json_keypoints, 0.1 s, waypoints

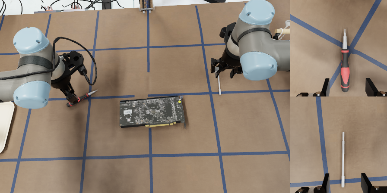R 595 -292 73, 0 0 -100, -7 -100 0, 51. L 542 283 72, 0 -1 -100, -87 -50 0, 56. Camera 180 -19 810, 42 3 -91, -2 -100 -5
{"right": {"points": [594.7, -291.8, 192.6, 597.9, -256.8, 72.5, 592.6, -327.2, 72.6]}, "left": {"points": [541.4, 284.0, 191.8, 508.4, 264.4, 71.8, 574.8, 302.3, 71.7]}}

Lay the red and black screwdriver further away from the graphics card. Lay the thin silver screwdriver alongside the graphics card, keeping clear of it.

{"right": {"points": [602.6, -292.2, 138.6, 605.9, -257.4, 18.6, 600.6, -326.9, 18.6]}, "left": {"points": [541.7, 285.6, 139.8, 508.5, 266.3, 19.8, 574.8, 304.5, 19.7]}}
